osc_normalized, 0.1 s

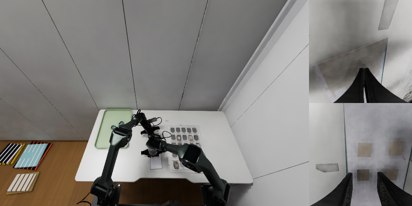R 233 52 25, 0 -1 -100, 10 -99 1, 30. L 390 47 17, -25 -47 -85, 6 -88 47, 0. Camera -78 52 977, 65 0 -76, 1 -100 1

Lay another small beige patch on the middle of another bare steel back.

[-0.002, 0.002, -0.020, 0.000, 0.000, 0.000, 0.40, 0.000, 0.000, 0.002, -0.003, 0.000, 0.005, 1.00]
